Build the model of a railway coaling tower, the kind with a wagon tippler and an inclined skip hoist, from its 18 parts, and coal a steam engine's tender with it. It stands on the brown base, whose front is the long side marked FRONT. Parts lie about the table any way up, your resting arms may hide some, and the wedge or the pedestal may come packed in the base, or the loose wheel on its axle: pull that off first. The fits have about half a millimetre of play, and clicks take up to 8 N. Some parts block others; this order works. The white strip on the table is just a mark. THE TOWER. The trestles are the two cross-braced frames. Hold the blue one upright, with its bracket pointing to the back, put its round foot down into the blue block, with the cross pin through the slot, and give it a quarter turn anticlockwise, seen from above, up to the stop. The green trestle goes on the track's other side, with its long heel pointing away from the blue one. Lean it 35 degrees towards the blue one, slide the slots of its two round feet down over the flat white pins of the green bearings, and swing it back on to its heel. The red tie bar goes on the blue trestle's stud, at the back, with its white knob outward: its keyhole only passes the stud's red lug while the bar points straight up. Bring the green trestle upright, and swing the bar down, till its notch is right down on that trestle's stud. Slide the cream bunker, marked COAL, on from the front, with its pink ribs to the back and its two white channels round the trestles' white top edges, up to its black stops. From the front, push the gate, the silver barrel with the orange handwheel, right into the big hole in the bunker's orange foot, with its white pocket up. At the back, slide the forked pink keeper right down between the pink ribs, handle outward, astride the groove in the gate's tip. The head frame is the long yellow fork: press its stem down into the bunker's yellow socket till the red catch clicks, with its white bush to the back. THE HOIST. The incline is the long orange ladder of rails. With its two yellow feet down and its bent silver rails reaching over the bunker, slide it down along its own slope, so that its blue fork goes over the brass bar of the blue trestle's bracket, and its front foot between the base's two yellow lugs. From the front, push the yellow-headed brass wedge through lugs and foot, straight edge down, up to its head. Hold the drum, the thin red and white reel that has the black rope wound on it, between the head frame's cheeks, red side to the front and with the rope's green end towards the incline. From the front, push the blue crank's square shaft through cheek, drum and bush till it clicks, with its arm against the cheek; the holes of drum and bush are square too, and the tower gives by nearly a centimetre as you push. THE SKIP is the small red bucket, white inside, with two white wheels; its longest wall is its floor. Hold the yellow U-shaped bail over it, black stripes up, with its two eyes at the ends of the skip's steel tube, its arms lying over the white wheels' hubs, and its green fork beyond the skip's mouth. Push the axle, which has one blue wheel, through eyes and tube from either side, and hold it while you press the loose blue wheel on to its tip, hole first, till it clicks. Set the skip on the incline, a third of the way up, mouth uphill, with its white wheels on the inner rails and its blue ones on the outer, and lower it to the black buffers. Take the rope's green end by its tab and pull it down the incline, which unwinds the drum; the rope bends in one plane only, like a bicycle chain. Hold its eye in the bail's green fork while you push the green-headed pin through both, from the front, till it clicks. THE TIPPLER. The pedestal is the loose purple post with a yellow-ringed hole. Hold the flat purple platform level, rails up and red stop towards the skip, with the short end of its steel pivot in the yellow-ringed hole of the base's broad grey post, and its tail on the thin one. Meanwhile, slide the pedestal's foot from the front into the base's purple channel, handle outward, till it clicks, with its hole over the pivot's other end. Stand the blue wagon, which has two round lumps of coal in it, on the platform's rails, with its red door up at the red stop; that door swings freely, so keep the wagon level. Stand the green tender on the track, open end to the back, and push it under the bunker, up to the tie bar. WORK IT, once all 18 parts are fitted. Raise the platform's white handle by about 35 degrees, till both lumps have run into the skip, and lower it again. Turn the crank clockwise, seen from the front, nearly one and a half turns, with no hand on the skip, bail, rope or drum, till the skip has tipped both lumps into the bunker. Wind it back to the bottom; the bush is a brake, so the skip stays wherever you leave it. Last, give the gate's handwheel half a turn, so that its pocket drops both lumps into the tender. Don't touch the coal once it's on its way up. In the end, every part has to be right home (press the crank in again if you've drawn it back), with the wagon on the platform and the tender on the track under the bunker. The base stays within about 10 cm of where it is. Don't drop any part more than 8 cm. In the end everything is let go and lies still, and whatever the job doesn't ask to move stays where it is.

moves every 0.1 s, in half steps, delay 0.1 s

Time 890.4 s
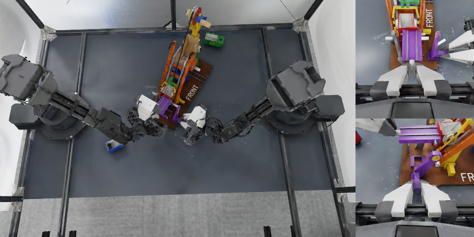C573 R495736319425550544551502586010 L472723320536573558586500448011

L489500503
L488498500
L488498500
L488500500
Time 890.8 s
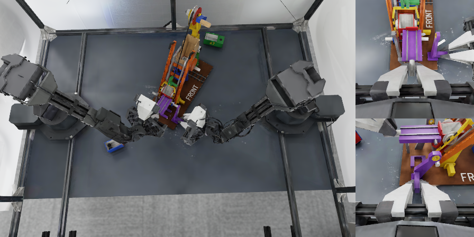C573 R495736319425550544551502586010 L472723320536573558586500448011

L494498499
L496500500
hold
hold
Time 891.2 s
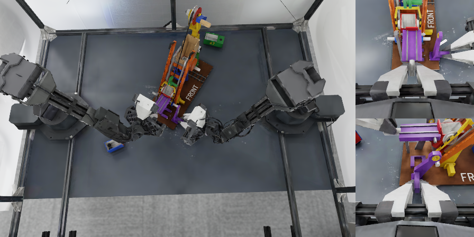C573 R495736319425550544551502586010 L471723321535573559586500448011

hold
hold
L497498498
L496498500
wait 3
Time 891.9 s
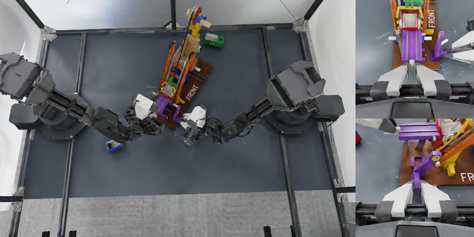C573 R495736319425550544551502586010 L470723321535573559586500449011

hold
L500498500
L496498503
hold
L496500503
L496500503500502500490
L496502503
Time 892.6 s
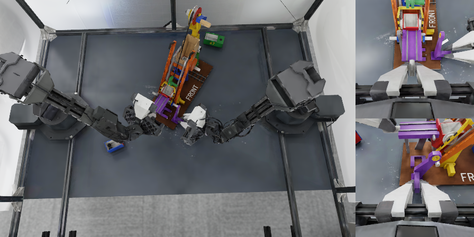C573 R495736319425550544551502586010 L470722321536573559586500448011

L496502503
L496502503
L496500503
L496502503
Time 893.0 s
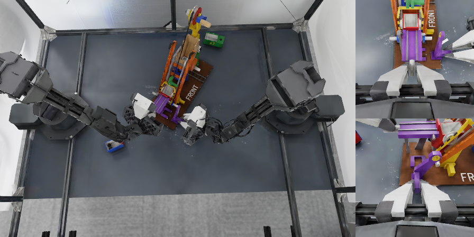C573 R495736319425550544551502586010 L469722321536573558585500447011

L500500500
L500500500
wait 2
L506500494500500500490
L511500492
L514500492
L514500492
L511500492
L511500492
